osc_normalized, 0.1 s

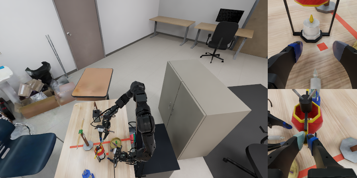R 317 63 146, 29 81 -51, 94 -35 -1, 6. L 271 131 42, 90 -34 -26, -35 -94 2, 51. Camera 123 560 1116, -10 -74 -66, -99 13 0

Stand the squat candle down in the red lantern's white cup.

[0.000, 0.000, 0.000, -0.002, 0.001, 0.004, 1.00, 0.000, 0.000, 0.000, 0.000, 0.000, 0.000, -0.04]
